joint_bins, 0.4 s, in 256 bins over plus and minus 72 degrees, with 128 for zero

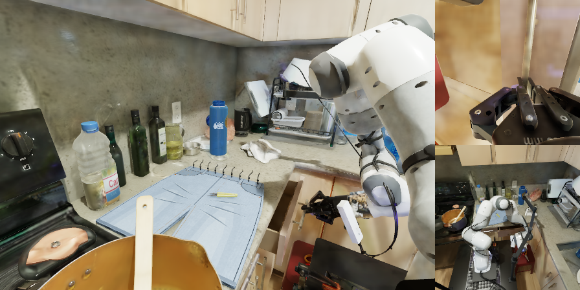R joints -36 42 -43 -141 112 97 -78, 245 -407 -90, 86 -8 -50, 50 1 87, 12. Camera 201 372 432, 47 -81 -34, -86 -51 1

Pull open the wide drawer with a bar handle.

128 128 128 128 127 128 129 100
